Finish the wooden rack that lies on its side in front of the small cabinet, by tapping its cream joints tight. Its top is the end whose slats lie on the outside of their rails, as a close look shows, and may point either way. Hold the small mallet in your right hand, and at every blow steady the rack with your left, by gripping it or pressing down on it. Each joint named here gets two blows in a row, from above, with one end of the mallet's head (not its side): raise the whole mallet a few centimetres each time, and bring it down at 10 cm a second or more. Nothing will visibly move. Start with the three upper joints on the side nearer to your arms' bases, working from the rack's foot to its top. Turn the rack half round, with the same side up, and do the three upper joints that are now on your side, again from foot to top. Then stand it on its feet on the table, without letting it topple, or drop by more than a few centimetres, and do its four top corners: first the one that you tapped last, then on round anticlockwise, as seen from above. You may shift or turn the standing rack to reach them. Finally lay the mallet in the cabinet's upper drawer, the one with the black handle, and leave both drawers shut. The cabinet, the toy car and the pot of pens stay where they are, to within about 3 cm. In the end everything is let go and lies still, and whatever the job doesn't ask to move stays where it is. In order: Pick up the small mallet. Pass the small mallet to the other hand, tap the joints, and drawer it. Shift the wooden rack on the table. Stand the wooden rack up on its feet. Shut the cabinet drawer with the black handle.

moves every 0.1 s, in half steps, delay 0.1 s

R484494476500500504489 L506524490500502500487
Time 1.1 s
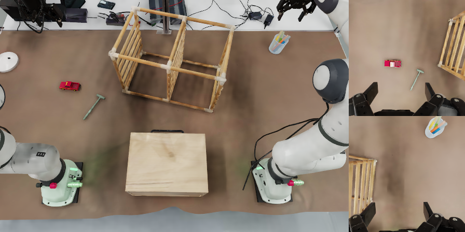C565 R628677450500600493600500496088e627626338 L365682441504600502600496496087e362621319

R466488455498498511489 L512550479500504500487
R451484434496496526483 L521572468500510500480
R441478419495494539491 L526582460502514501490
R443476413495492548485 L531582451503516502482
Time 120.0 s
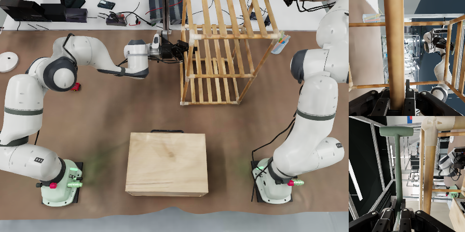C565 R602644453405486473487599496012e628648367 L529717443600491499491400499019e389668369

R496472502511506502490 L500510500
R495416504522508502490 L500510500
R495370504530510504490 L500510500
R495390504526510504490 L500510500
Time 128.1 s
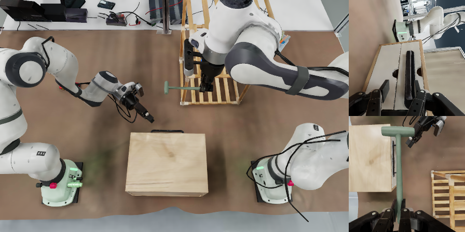C565 R525676358491600498500502600012e636619304 L475751360577511437501401485051e371645359

R470590492503506499490 L493492480507502500500
R470590496500508500490e474498496 L496492486
R468592500500508500490 L498496492
R466594506498510499490
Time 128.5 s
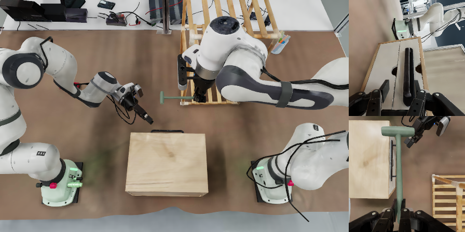C565 R521689356490600500497499600012e635619304 L474750357576512436500402482051e371643357

R469590509497510498490
R473580514496512500490
R475568515496512500490 L502502504
R481544512496512500490
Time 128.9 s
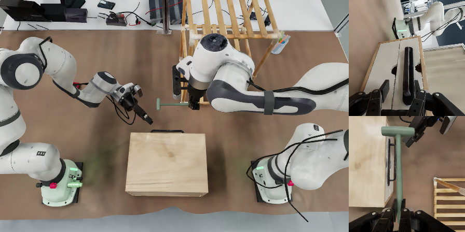C565 R517702356491600502496498600012e631619305 L474750357576513436501402481051e371642356

R485536510496512500490
R485530510495512501490
R485530510495512501490
R487528511495512501490
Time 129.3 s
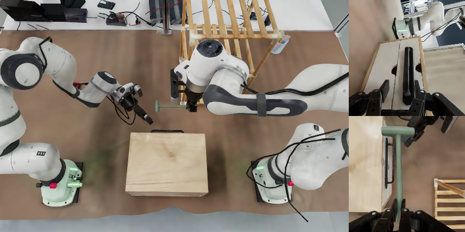C565 R516707357491600502497498600012e629619306 L474750357576513436501402481051e371642356

R488526509493510500490
R488526509493510500490
R486524508493510500490 L502500504
R486526508493510500490
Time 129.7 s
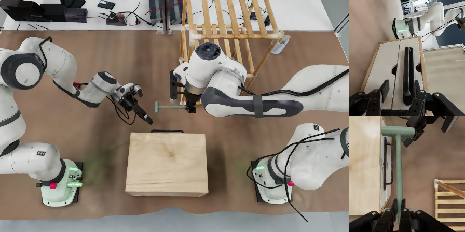C565 R515710357491600502497498600012e628619306 L474750357576513436501402481051e371642356

R488520509493510500490
R489514507493510500490
R491510507495510501490
R491506507495510501490
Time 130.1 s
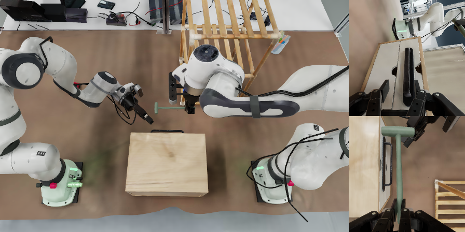C565 R514712358491600502497498600012e626619307 L474750357576513436500402481051e371642357

R491506507495510501490
R492506505493510500490
R492504505495510501490
R492502502496508500490
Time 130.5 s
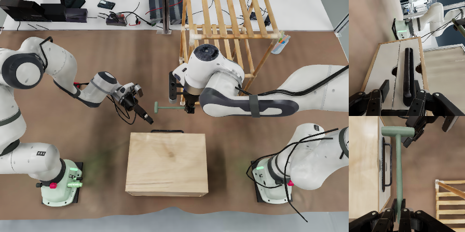C565 R514713358491600501499499600012e626619307 L474750357576513436500402481051e371643357

R492500502
R493498500
R496496500
hold
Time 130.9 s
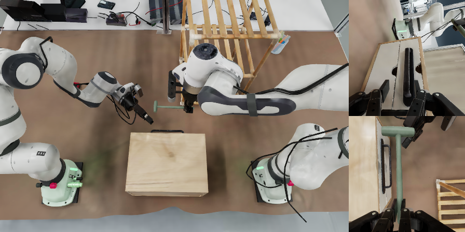C565 R513714359490600500502500600012e625619307 L474750357576513436500402481051e371643357

hold
R504498498
R505500499
R505500499
R505500499
R505500499
R505500499
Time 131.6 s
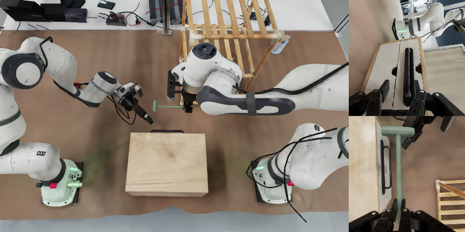C565 R513713359490600500502500600012e624619307 L474750358576513436500402481051e371643357

hold
hold
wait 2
L521500480
L542502460
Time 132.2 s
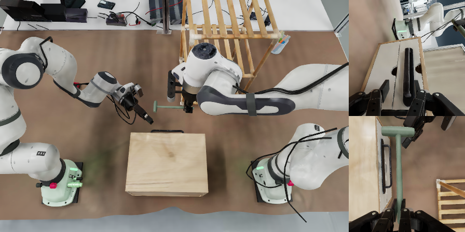C565 R513713358491600500502500600012e624619307 L475750357576512436500402481051e371642357

L557506448
L564514443
L556520452
L544522461
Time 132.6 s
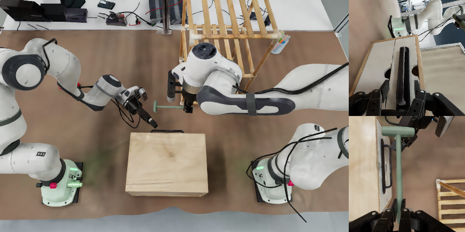C565 R513713358491600500502500600012e624619307 L481748350575511435499401483051e373642356

L535522472
L530522476504496500500
L523522485504496500500
L517522491505496499500
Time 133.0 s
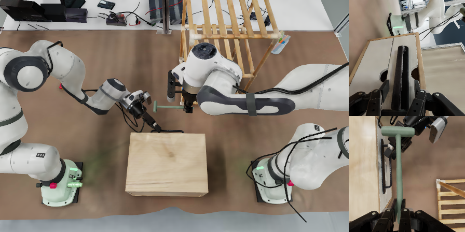C565 R513713358491600500502500600012e624619307 L486749345575511434500401484051e376643356

L511520497505496499460
L509520501507494500460
L511518502507494500460
L509518501507496500462
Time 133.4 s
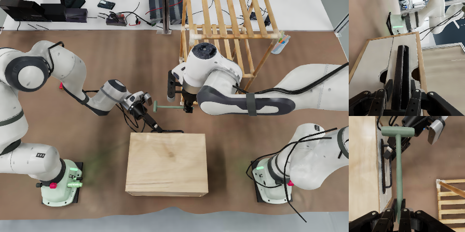C565 R513713359491600500502500600012e624619307 L486749345575511435500401484033e376643356

L508514498504498500472
L508504495501500498481
L508502495501500498483
L508502495501500498484
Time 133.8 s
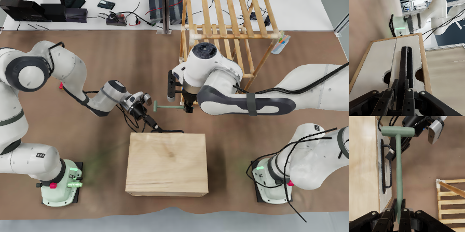C565 R513713359491600500502500600012e624619307 L486751345576512436501402482016e376643356

L508502495501500498483
L508502495
L508502495
L508502495
L508502495
L508502510
L507502523
L509502552
L508502581
L509502603
L508502612
L509502615
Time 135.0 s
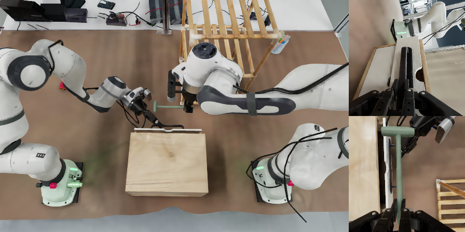C565 R513713359491600500502500600012e624619307 L486751354577513437500402480016e376645358

L508502612
L510502606
L509502594496504500490
L509502580495504501490
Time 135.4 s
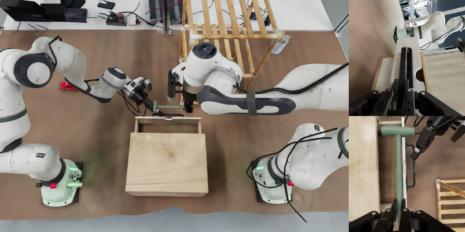C565 R513713359491600500502500600012e624619307 L487751369577513438500402479016e375649362

L508502553495504501490
L507502544495506501490
L505502538495506501490
L505502535496506502490
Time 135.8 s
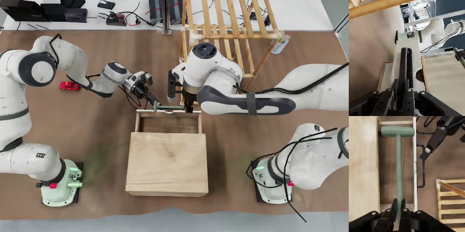C565 R514713359491600500502500600012e624619307 L487751377578513438499402479016e375653365

L501502533495506504490
L501502531495506504490
L502502529495506504490
L500502528495506504490
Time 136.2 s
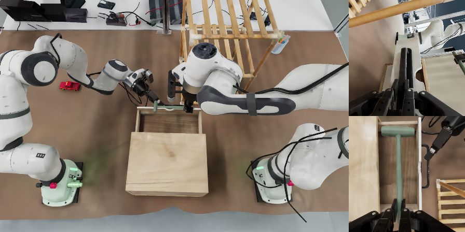C565 R514713358491600500502500600012e624619307 L488751381578512438499402479016e375655366

L500502528495506504490
L498502522495506504490
L500502516495506504490
L498502511495506504490
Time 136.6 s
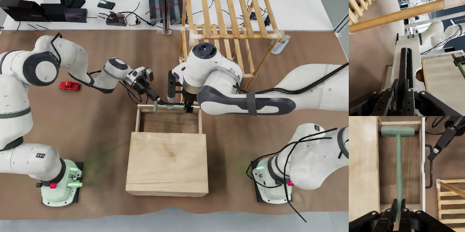C565 R514713358491600500502500600012e624619307 L488751383578512438499402479016e375656367

L499502506495506504490
L499502506495506504490
L499502506495506504490
L497502505495504504490
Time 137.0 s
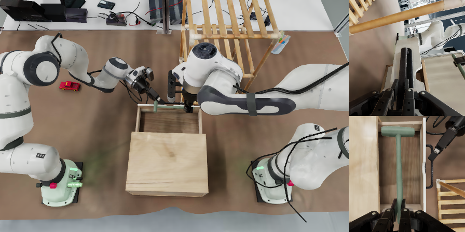C565 R514713358491600500502500600012e624619307 L488751384577512438499402479016e376657367

L498502503
L497502501
hold
hold
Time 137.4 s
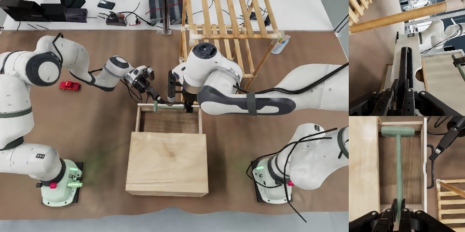C565 R514713358491600500502500600012e624619307 L488751385576512436500402481016e376658368

hold
hold
R497528498
R493556496
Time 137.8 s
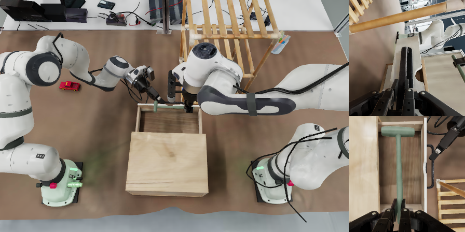C565 R514713358491600500502501600011e624619307 L488751385576512436500402481016e376658368

R490580497
R485596498
R483602501
R482604503
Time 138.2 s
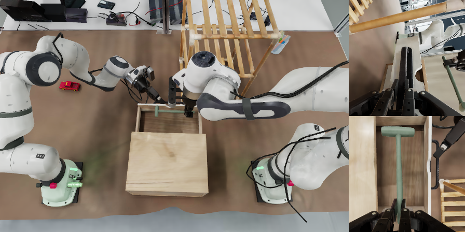C565 R515723357492600500501500600011e622619308 L488751385576512436500402481016e376658368

R483602506
R484602504
R484600504
R484600504
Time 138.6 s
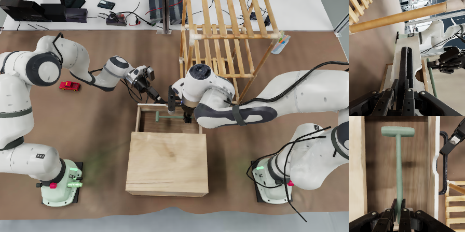C565 R515737357493600501501499600011e616619310 L488751385576512436500402481016e376658368

R482582503
R482566503
R482548503497504505490
R482538503497504505490
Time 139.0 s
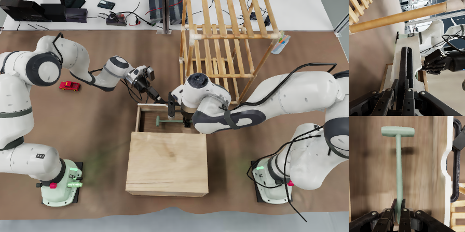C565 R515749357493600501500499600011e610621312 L488751385576512436500402481016e376658368

R483534501497504505490
R483534501
R486528501
R486520501
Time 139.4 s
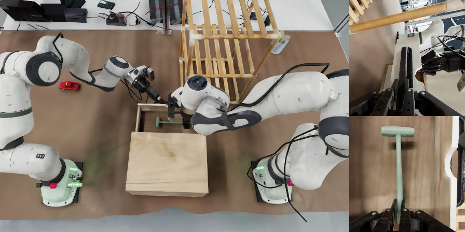C565 R514753357493600501501499600011e608621313 L488751385576512436500402482016e376658368

R486514501498502503516
R485510502498502503516
R485510502500502504515
R485510502498502503505
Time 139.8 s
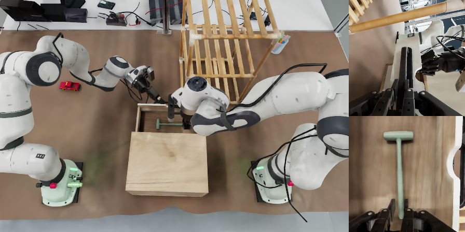C565 R514753357493600501501499600024e607621313 L488751385576512436500402482016e376658368

R487510502
R490508501
R492504502
R494500503
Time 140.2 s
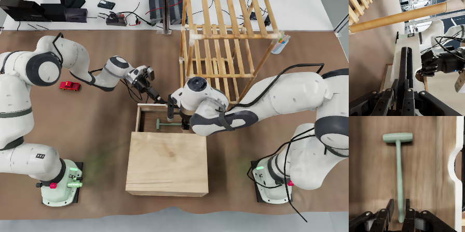C565 R513755357491600500502500600027e606622314 L488751385576512436500402482016e376658368

R495498501
hold
hold
R503470499
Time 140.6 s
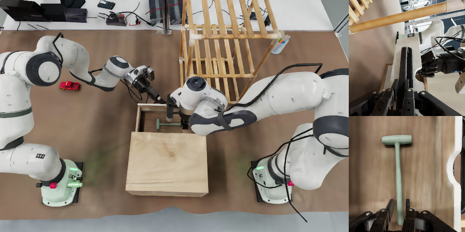C565 R512755358491600500502500600027e605622314 L488751385576512436500402482016e376658368

R503440499
R505428499
R512408495
R517398494
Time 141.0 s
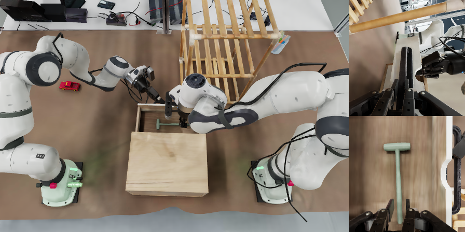C565 R510749358490599500501500600027e607621313 L488751385576512436500402482016e376658368

R522406494
R528404496502502497505 L497502477
R533404499502502497505 L497502454
R535416500503502495505 L498502445
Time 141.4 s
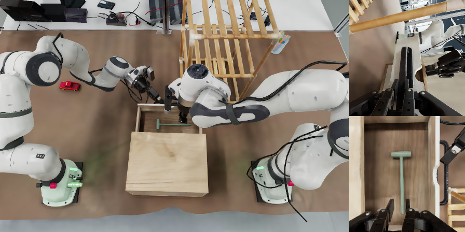C565 R509736358488599499501502600029e614620311 L488751384576512436500402482016e376658368

R549414503503502495513 L496502428
R561414503504504493513 L498502417
R558436504504504493509 L498502436507498500490
R564436505504504493515 L497502431508498498490
